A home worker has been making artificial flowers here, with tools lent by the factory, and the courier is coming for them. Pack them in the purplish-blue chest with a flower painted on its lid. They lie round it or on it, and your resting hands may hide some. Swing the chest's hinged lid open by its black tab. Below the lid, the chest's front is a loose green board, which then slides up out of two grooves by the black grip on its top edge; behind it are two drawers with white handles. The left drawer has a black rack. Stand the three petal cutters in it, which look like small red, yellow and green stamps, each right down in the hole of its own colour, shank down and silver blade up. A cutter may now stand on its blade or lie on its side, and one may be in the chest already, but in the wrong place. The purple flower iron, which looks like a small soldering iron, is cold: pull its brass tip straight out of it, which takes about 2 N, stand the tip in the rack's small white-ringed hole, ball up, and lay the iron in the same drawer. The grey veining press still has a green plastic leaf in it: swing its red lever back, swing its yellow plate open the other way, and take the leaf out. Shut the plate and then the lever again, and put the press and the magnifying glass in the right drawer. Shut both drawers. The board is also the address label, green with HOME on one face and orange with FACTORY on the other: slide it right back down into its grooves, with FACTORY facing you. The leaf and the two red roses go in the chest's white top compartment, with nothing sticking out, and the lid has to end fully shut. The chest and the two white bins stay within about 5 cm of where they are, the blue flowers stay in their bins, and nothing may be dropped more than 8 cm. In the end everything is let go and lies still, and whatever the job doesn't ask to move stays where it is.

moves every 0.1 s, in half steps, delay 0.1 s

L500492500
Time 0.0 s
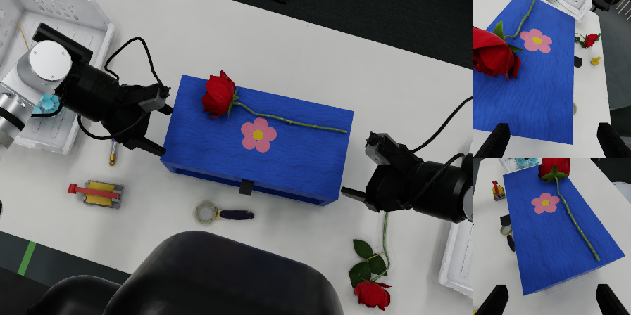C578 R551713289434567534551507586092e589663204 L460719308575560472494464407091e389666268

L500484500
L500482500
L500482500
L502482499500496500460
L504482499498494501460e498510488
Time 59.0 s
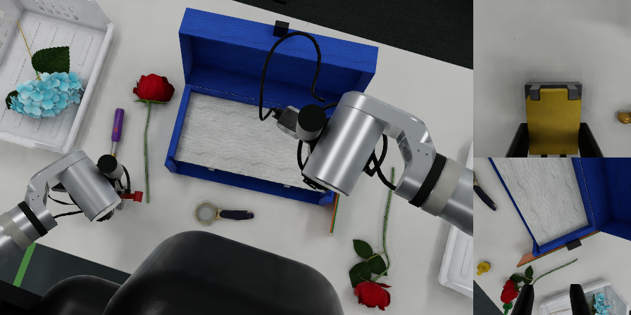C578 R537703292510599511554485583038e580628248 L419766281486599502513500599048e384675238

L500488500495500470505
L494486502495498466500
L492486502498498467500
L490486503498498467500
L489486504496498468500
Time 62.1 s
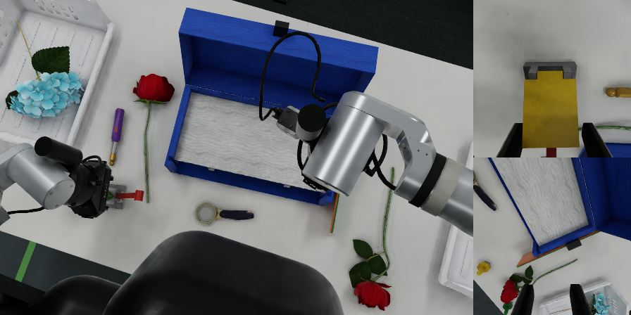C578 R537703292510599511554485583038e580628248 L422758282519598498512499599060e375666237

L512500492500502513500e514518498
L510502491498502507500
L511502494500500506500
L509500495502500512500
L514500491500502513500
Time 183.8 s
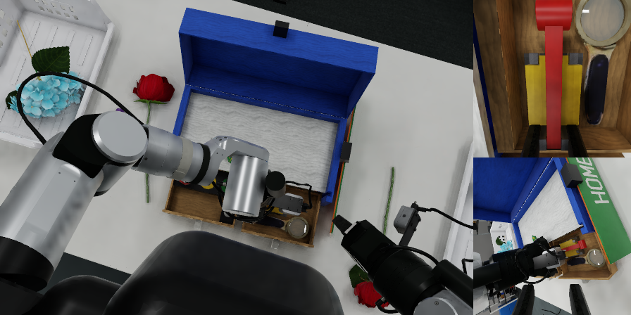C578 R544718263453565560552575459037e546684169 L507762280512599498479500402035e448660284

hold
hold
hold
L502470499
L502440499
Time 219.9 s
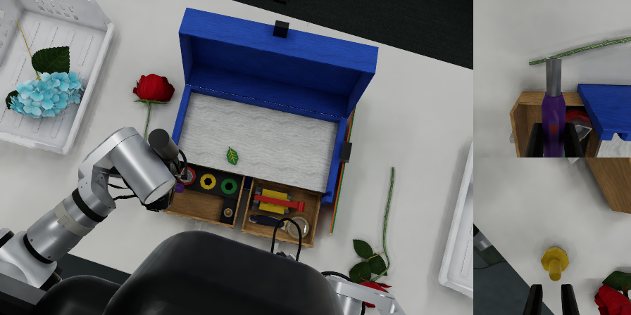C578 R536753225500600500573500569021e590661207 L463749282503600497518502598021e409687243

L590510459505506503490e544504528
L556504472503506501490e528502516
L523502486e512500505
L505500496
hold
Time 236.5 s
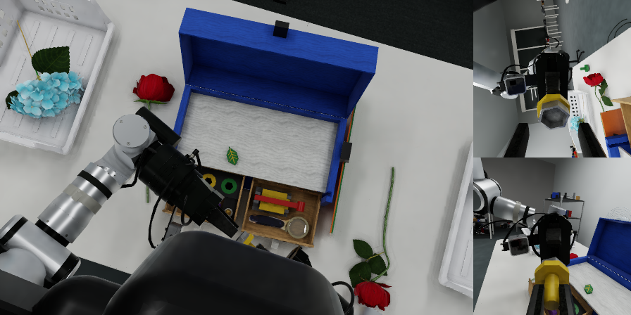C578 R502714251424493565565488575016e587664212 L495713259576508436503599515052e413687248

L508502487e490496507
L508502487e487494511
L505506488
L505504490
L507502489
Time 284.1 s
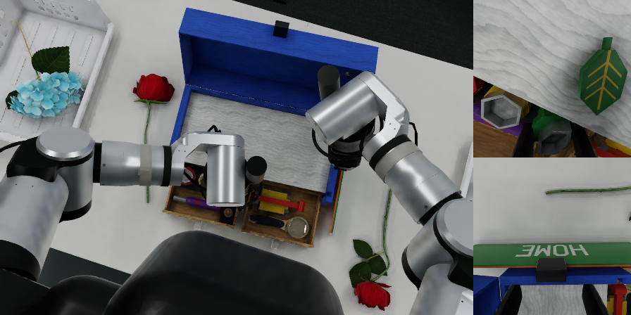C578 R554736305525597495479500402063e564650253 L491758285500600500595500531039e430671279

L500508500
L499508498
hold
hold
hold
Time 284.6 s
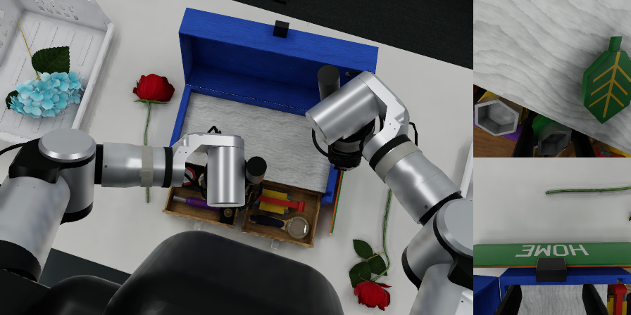C578 R554736305525597495479500402063e564650253 L491759285500600500595500531039e431671279

hold
L500500500500500500514
L500500500500500500506
L500500500500500500505
hold
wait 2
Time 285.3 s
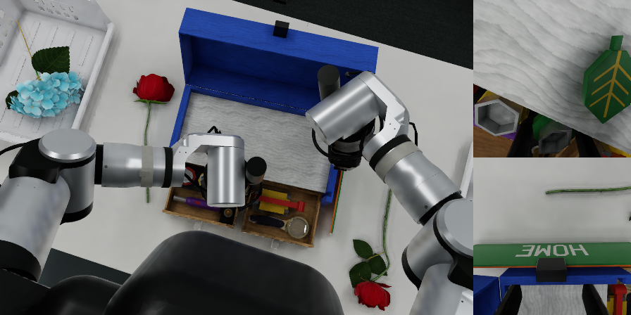C578 R554736305525597495479500402063e564650253 L491759285500600500595500531046e430671279

hold
L500464500
L500428500
L505444509
L506478511
L502494506
L501494504
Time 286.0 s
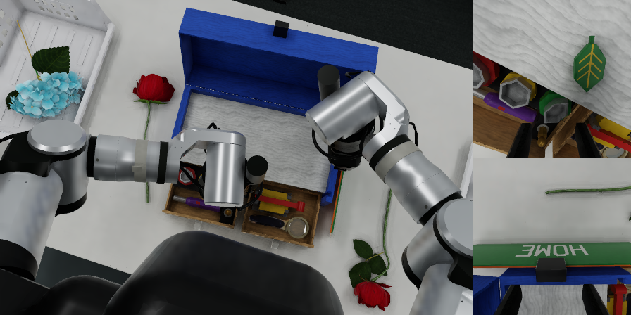C578 R554736305525597495479500402063e564650253 L490751284500600500595500530046e428668281

L502494506
L502496506
L503496503
hold
hold
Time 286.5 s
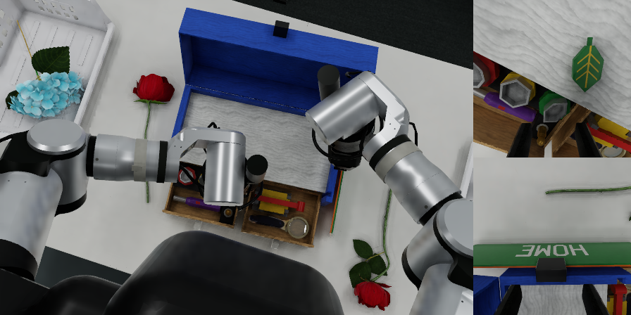C578 R554736305525597495479500402063e564650253 L491750285500600500595500531046e430668282

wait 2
L506500492502504499500e504500501
L517498467506516500500e518496503
L525498433511532503500e537494503
L527498407516542503500e549490503
L518498398518548503500e556488503
L504498400518552503500e555484502
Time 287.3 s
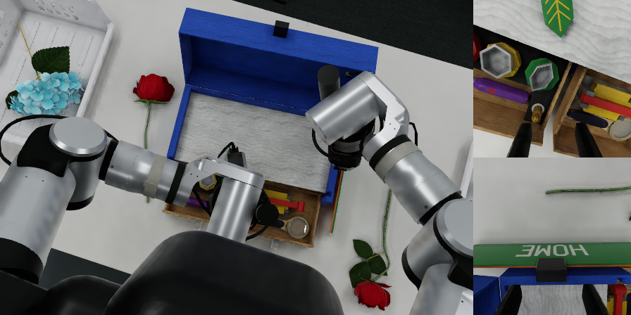C578 R554736305525597495479500402063e564650253 L496749269501599511600498506046e437666282

L489500413517546501500e551484501
L481502433513538502500e540486500
L481502460509526501500e525490500
L491502484504510501500e511496501
L494504495
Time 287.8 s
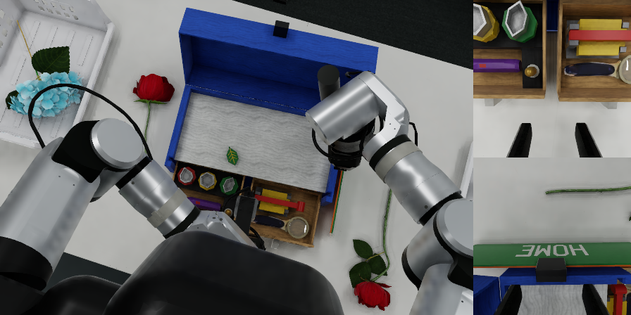C578 R554736305525597495479500402063e564650253 L494748255505598520598499480046e445663283

L495504497
L496504499
L496504499
L495504497
L495502497
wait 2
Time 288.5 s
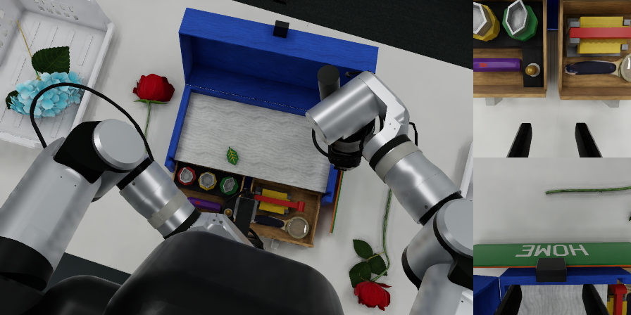C578 R554736305525597495479500402063e564650253 L494748255504598520598500479046e445664282

hold
L500512500500500500504
L500524500
L499530498
L499530498e486528481
L499522498e482528483
L503520503
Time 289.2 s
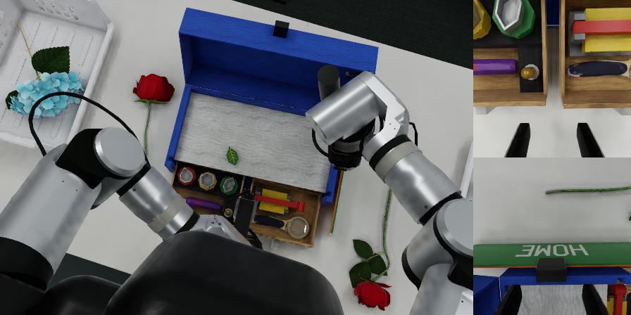C578 R554736305525597495479500402063e564650253 L493755255504598521598500478049e444667280

L507520515
L508514512
L507508515501500497500
L509506522504500499500e489512491
L506506519e487514492
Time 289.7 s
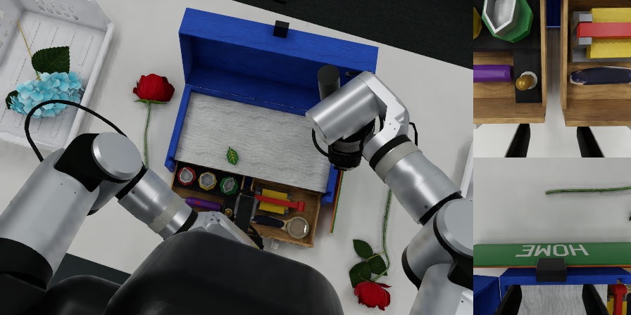C578 R554736305525597495479500402063e564650253 L494758259505597522597501477049e443669278

L506504519508496498500
L509502529513498496500
L510502532517500495500
L506502525513500496500
L505504523512500498500
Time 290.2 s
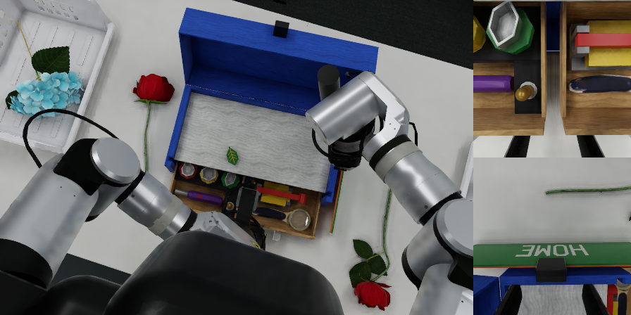C578 R554736305525597495479500402063e564650253 L496759265507595532598500479049e442671276

L505504528516500497500e493516485
L506504532518500496500e490518482
L503504522512496498500
L507502527511498496500
L510502531513498496500
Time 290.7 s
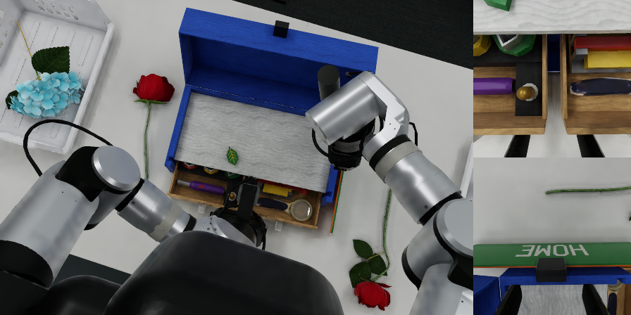C578 R554736305525597495479500402063e564650253 L497760271509590543598500479049e442674274

L508504533516500497500
L507504527516500497500e495516483
L505504528516500497500e491518480
L505506528513496496500
L506504532514498498500
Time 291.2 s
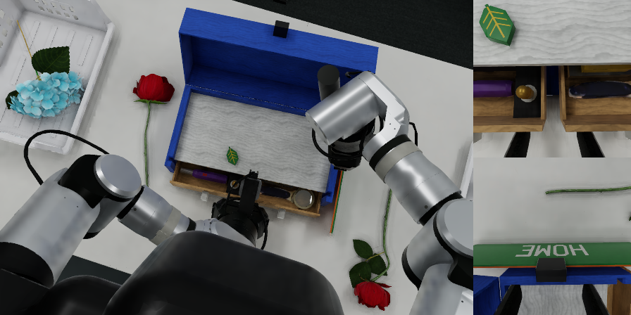C578 R554736305525597495479500402063e564650253 L499761278512582555598500479049e442676271

L506504532514500498500
L504504520510500497500
L503504516508500498500e493514483
L504504518510500499500e491516480
L503504522510496497500
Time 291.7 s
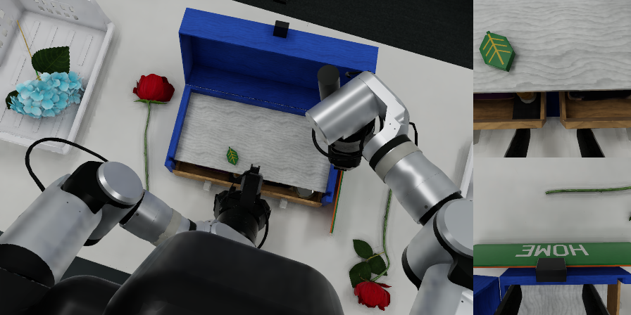C578 R554736305525597495479500402063e564650253 L500762284514576564597500478049e442678268

L505504522508498498500
L503502516
L502500514504498499500
L503500516
L503500516e495506491
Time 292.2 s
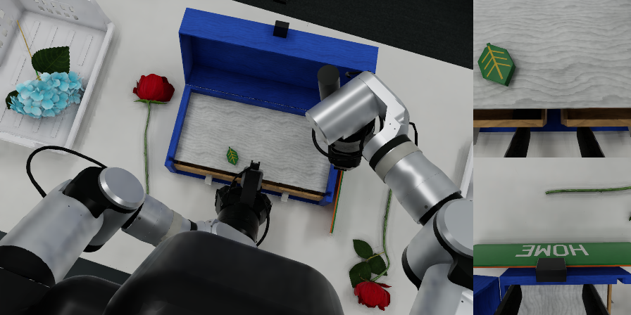C578 R554736305525597495479500402063e564650253 L501763287514573567598500479049e443679266

L505500515504500499500e493508492
L503500516
L502500514
L502500514
L502498514502498499500
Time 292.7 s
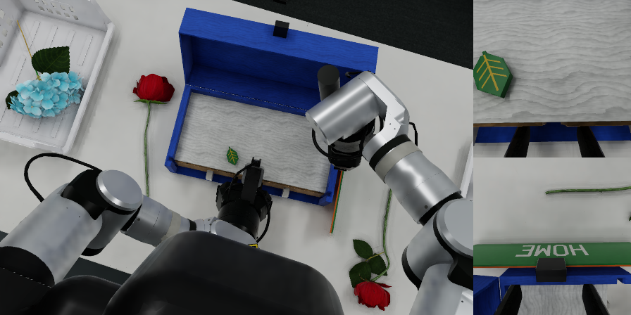C578 R554736305525597495479500402063e564650253 L501763290515572568598500478049e442680265

L502496514
L504496511
L504496513
L505496515
L505496515
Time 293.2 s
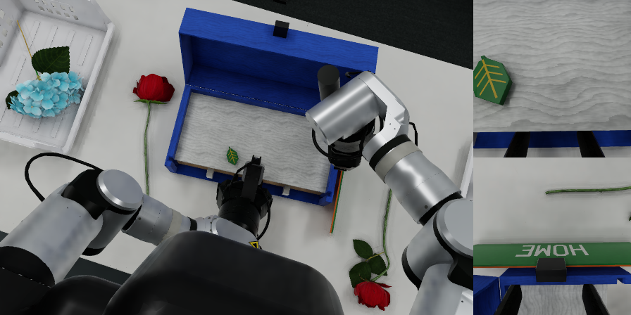C578 R554736305525597495479500402063e564650253 L501763291515572568598501478049e443680265

L505496515
L505496515
L505496515
L505496515
L504496513e496504495
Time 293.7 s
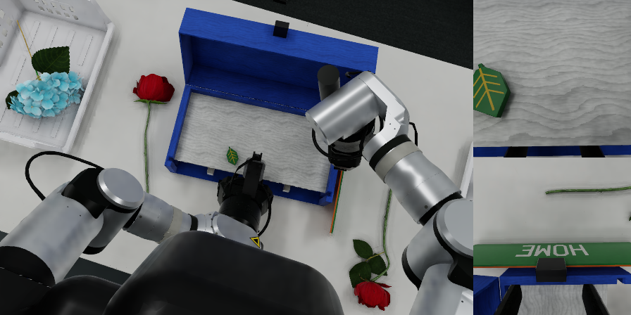C578 R554736305525597495479500402063e564650253 L502763293515572568598501478049e443679266

L504496511e496504495
L500498506
L498500507
L498500507
L498500507
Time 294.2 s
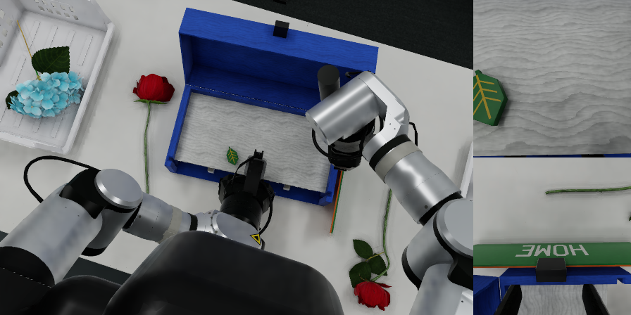C578 R554736305525597495479500402063e564650253 L502763294515571568598500478049e442680265

L499498504
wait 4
L499500504
L500500506
L502500506
L502500508
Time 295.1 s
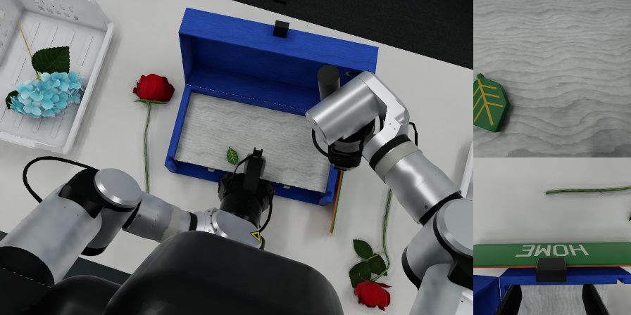C578 R554736305525597495479500402063e564650253 L502763295515571569598500479049e442680266

L504500507
L504500505
L500500500
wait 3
L494478475
L489456447
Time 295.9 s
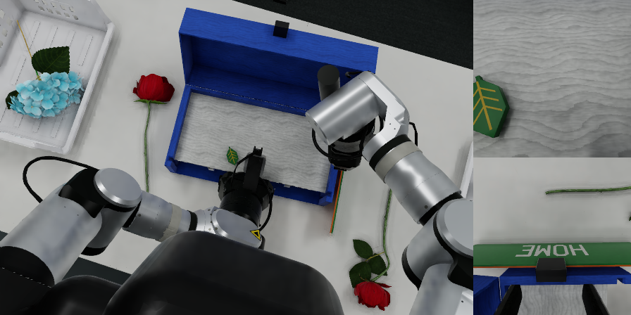C578 R554736305525597495479500402063e564650253 L501761295514570570598501480049e441679266

L490462442
L489472457
L479474479498502501481
L476474491496502501481
L457460509499502503489
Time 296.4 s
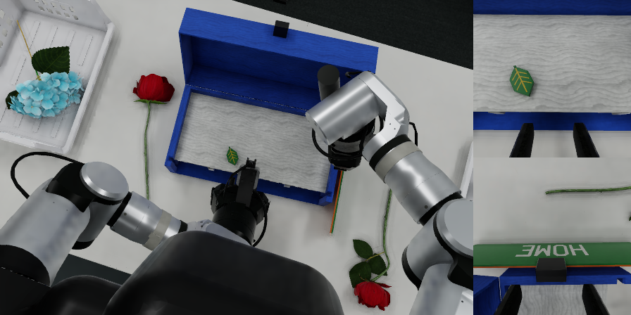C578 R554736305525597495479500402063e564650253 L497752287514571569598500480032e434677270

L443442524
L435436533
L436434535
L436434535
L436434535
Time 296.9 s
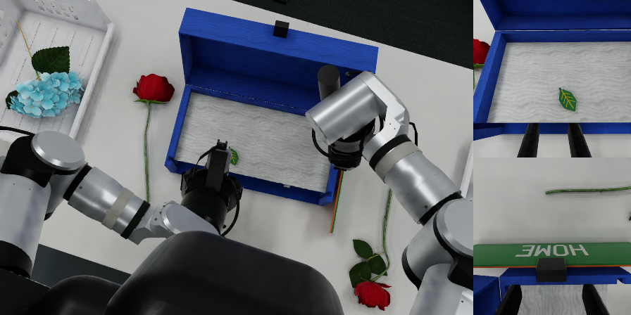C578 R554736305525597495479500402063e564650253 L481736295514571569598501479031e418668280

L436434535
L434432536
L435432533
L435434533
L464462520
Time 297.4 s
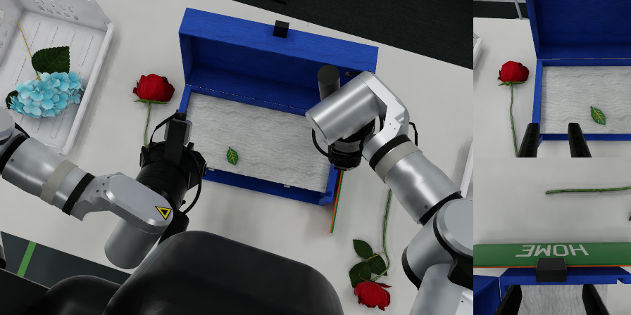C578 R554736305525597495479500402064e564650253 L464719304514571569598501479031e402654285

L490488507
L505500494
L505500494
L505502494
L503502497
L503500497
hold
